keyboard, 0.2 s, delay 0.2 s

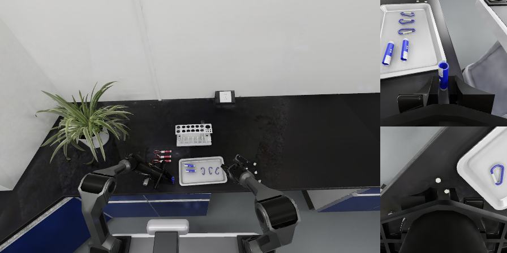R 209 883 368, 15 95 27, -76 -7 65, 18. L -130 877 351, 75 64 -17, -17 -7 -98, 12. Camera 921, -2 77 63, 100 3 0

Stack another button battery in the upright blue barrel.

R> d1 f12 s4 k2 L> x12
